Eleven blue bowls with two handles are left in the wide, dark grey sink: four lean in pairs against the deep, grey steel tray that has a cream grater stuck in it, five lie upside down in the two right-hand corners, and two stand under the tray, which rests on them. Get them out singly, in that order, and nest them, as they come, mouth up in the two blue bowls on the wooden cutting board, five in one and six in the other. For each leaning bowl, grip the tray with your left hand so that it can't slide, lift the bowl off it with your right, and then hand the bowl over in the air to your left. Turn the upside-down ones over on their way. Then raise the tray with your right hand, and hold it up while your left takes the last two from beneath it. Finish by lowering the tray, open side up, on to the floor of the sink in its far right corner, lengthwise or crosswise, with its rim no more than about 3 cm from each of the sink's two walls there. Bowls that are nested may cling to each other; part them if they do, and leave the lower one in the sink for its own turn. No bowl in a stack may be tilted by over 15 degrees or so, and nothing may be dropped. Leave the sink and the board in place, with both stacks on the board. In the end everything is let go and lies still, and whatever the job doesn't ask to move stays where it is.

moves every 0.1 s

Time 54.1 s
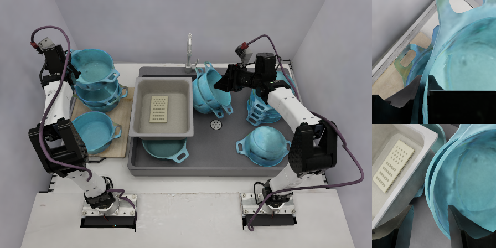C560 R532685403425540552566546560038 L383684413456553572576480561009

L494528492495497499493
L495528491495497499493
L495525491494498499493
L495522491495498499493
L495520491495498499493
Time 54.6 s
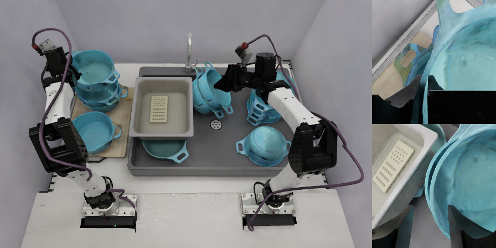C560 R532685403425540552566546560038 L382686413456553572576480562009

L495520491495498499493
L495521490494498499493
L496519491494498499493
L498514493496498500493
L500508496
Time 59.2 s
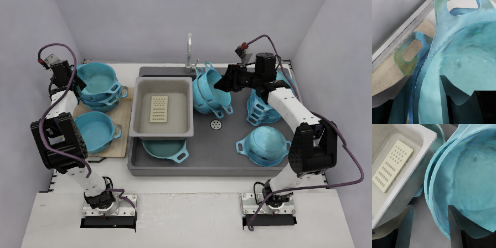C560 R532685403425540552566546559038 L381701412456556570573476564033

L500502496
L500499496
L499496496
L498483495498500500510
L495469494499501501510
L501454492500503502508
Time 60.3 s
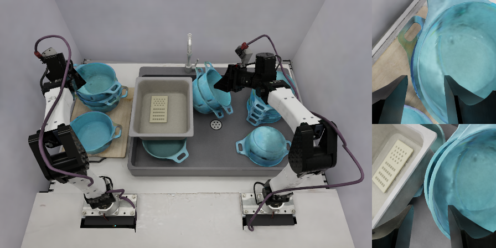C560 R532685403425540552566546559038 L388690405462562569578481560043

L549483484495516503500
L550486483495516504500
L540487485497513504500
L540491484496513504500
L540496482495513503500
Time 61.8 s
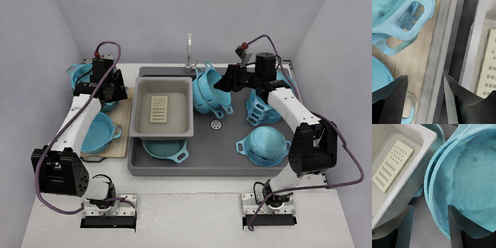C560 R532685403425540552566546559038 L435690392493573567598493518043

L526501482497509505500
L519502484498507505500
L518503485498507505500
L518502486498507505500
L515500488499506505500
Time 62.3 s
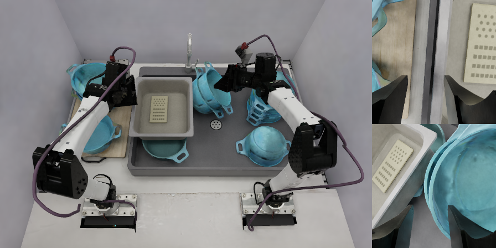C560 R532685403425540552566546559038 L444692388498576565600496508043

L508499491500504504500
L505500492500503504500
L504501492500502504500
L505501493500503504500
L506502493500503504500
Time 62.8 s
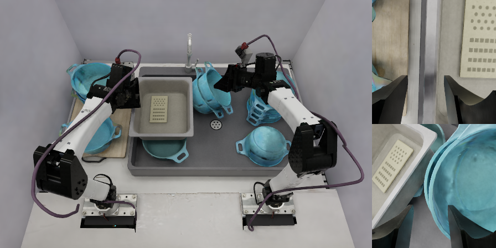C560 R532685403425540552566546559038 L447694386499577563600497505043

L506502493500503504500
L505502494501503503500
L503500495501502503500
L501498497502502503500
L501494499503501503500
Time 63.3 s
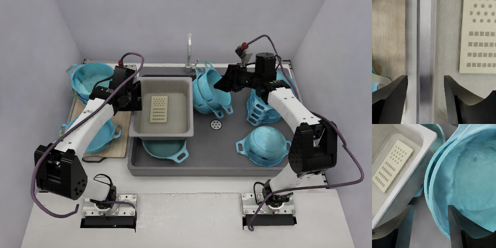C560 R532685403425540552566546559038 L448696385499579562600498503043

L501493499503501502500
L501493499503501502500
L501493500503501502500
L501494500503501502500
L500494500502501502500
L499496500
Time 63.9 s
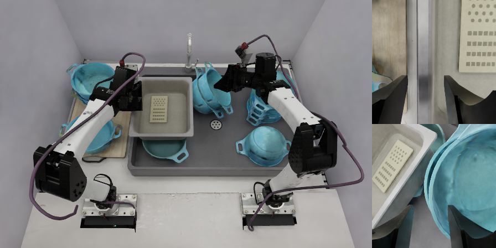C560 R532685403425540552566546559038 L448695384499578563600500502043

L499498501
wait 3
R497502501 L501502501
R495504502 L501505501
R488509506 L500511501
R484515509500501499500 L500517502
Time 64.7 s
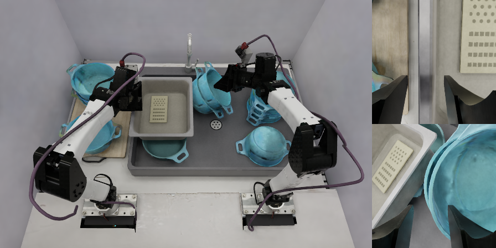C560 R532685403425540553566546559038 L448696384498577563600501502043

R476522512 L500521502
R471530514 L500521503501500499500
R474532515 L500515505
R478529515 L500511505
R484521513 L501505505
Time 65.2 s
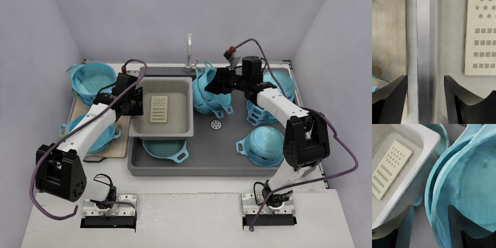C560 R523693406425542551566546559038 L448702384498578563600501502043

R487515511 L501503505
R491511509 L501503503
R493509507 L500504502
R495509506 L500504501
R495509505 L500504501
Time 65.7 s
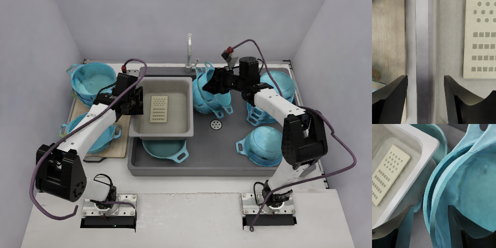C560 R522694407425541553567545559038 L448702385498577564600501502043

R495510504 L500504500500500499460
R495510504 L500503500500500499460
R496509503 L500502500500500499469
R497506502 L500502500499501499484
L500502500499501499484
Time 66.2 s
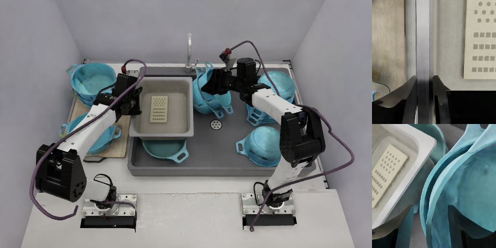C560 R520696408426541553567546559038 L448702385499577564600500502018

L500502500499500499484
R500499500500500500461
R500500499500500500461
R500500499500500500473
R500499499500500500491
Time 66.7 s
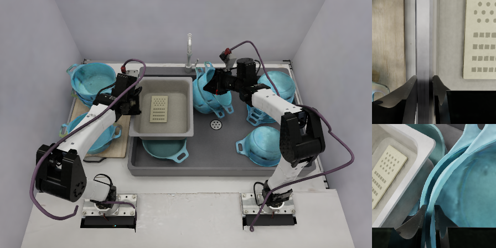C560 R520696408426541553567546558009 L448702385499577564600499502017

R500499499500500500491
R500499499500500500491
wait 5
R501498499
R502497499
R504496499
R508491499
R512486499
R519475499
R524464498
R528451498
R527442500503499500491
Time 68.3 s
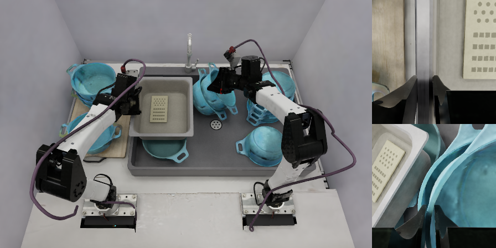C560 R526694408427545552569548554009 L448702385499577564600499502017

R522438501506498501491
R515445500508497501491
R511450499508496502491
R510454498507496502491
R510455499508496502491
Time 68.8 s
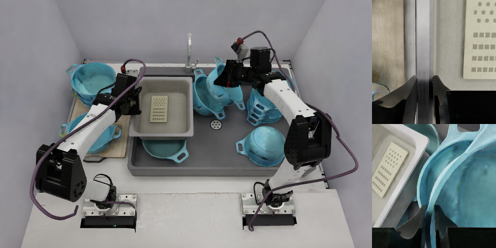C560 R531686408428547551569549553009 L448702385499577564600499502017

R509453501509497502491
R508455501510497502491
R507456501510497502491
R507456501510497502491
R507455501510497502491
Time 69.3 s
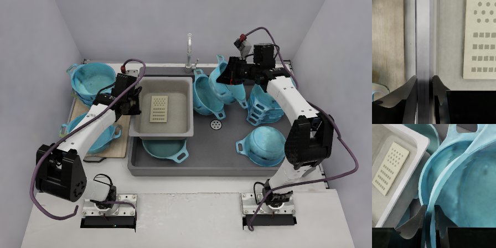C560 R532682408428548550570549553009 L448702385499577564600499502017

R507455502510497502491
R505458501510497502491
R504462501510497502491
R504466501510497502491
R503467501510497503491
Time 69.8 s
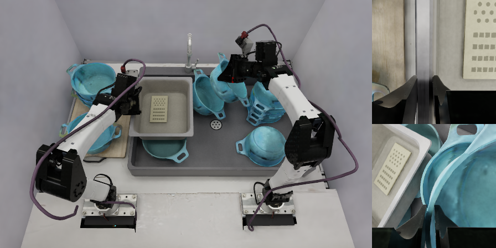C560 R533680408428548550570549553009 L448702385499577564600499502017

R503466502510497503491
R503466502510497503491
R503467502510498502491
R501473501508498502491
R500485499505499501491
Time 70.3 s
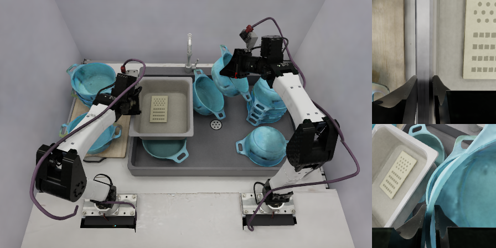C560 R534671408426542553567546558009 L448702385499577564600499502017

R499497500
R500507502
R500509503
R500509503
R500509503
R500509503
R500509503
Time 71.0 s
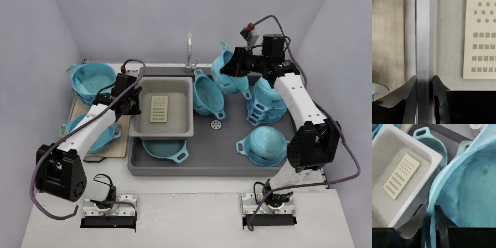C560 R534669408425540553566545560009 L448702385499577564600499502017

R501509502
R501509502
R501509502
R501507501
R501505501
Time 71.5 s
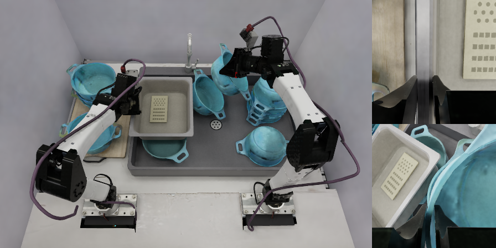C560 R534671408425541553567545559009 L448702385499577564600499502017

hold
hold
hold
hold
R498498497501498499491 L501501499500501501530
R496498495503497498491 L501501499500501501530
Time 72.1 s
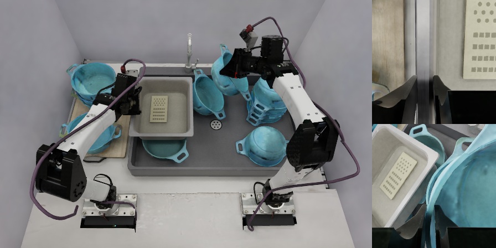C560 R534672408426541553567545559009 L448703385499577564600499502031

R492498489506493495491 L501499499500501501528
R489498484510490492491 L501493499
R483497476514486489491 L501480500
R478495469516483487491 L502470500
R478489466519481486491 L505455501504503500500
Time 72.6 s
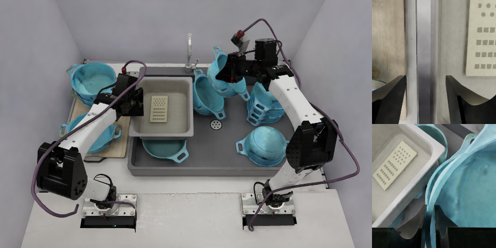C560 R529675404424544548563534570009 L448703384499579561600500502046

R481485467520481487491 L508441505507505500500
R488486474517485489491 L508448504507505500500
R490490475516486489491 L511449501507508501500
R490493475515486489491 L515450498507512501500
R491495475513487490491 L516452497507512501500
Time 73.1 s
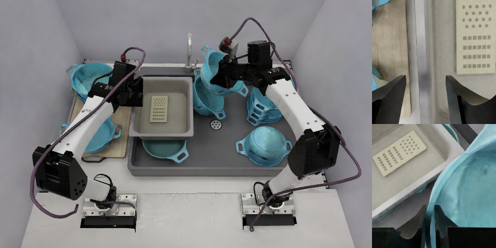C560 R524672398421544543553514583009 L449690387501576565600501497046

R489493474514486489491 L518447500510514501500
R489491474516485489491 L520446500510515502500
R491491476515486490491 L519451499509514502500
R491491475516485490491 L521447500511515501500
R491491475516484490491 L522448500511516502500
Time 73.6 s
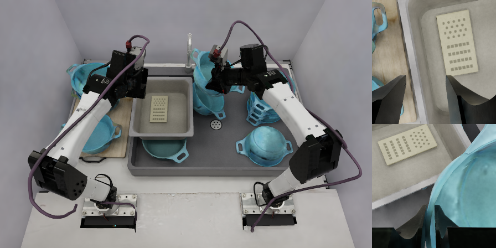C560 R519672391420548536538495592009 L455674389510569572598504482046

R493492478514486491491 L519456499509514502500
R491492476515485490491 L522452500510515502500
R491492476517484490491 L523450499511516502500
R493490479515486491491 L521456498509514501500
R492489477517485491491 L524453498511516501500
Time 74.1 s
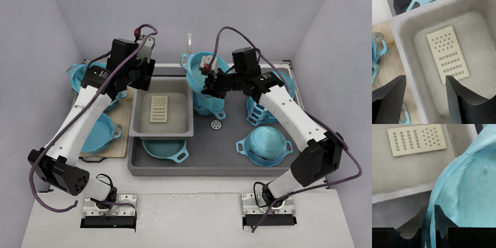C560 R515673386419551530523480595009 L462662391519563575594509468046

R493490477517484490491 L525452498511517502500
R495490481515486492491 L521458498510514502500
R493489479516484491491 L525455498511515502500
R493488479518483491491 L526455497512517502500
R490486477521481489491 L531452498514519502500
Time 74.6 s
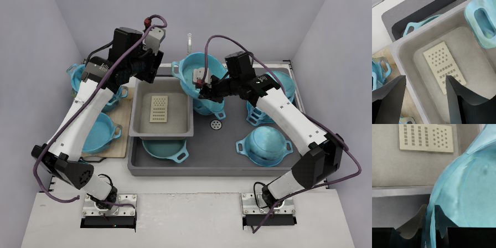C560 R512674380420556523502464593009 L470650393530556577587517454046

R489483477521480490491 L532452498514519502500
R493481482518484493491 L525461496512516501500
R495480486518485494491 L523465496511514501500
R496478488517486495491 L520470495510513501500
R495476487517486495491 L520469496510512500500
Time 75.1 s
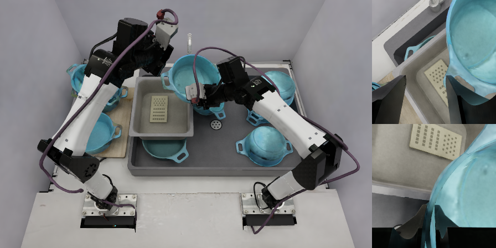C560 R508675375423561517481452586009 L478642395540551576578525443046

R494475488515488497491 L518471495509511499500
R495476488515488497491 L516472494509509499500
R495478489514488497491 L514473493508509498500
R495477488514488497491 L514473493508508498500
R495476489513489497491 L513473494508508498500
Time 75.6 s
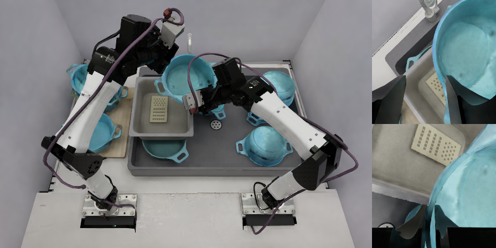C560 R506674372424563515468444577009 L482640396545549575573528438046

R494477489513489497491 L511475493508506498500
R494479489513488497491 L510476493507506497500
R496482490511490498491 L508477492506505497500
R498484492509493499491 L506477493506504496500
R499484494506495500491 L506477493506503496500
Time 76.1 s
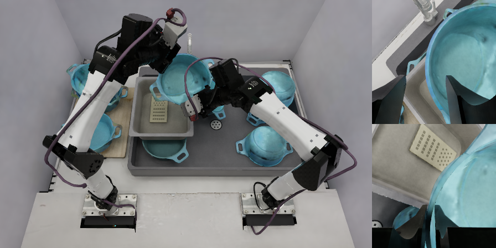C560 R504672370425565513460439568009 L483639396547548574571530436046

R500484495505497500491 L505478493506503496500
R500484494504497501491 L505478493506503496500
R499483494504497501491 L504478493506503496500
R499484495504497501491 L503479494505502497500
R499487496503498501491 L501483496505501497500
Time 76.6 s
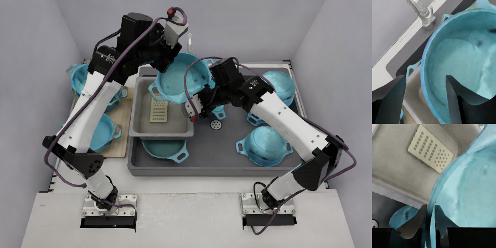C560 R504670370425565513458437565009 L485636395550545574570530435046

R501492497 L499487497503500498500
R502497498 L498496498
hold
L499502500
L499502500
L499502500
L499502500
L499502500
L499502500
L499502500
L499502500
L499502500
L499502500
L499502500
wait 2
